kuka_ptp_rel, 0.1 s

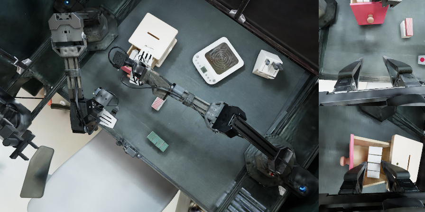R joints 6 53 -53 -23 63 -4, -2 201 79, 30 46 -84, 89 18 42, 38. L joints -48 27 -3 19 97 -148, -222 185 81, 59 8 -80, 10 -99 -2, 56. Camera -243 -85 1218, 12 9 -99, 61 -79 0

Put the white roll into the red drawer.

R: GRIP(23.8)
L: GRIP(56.2)
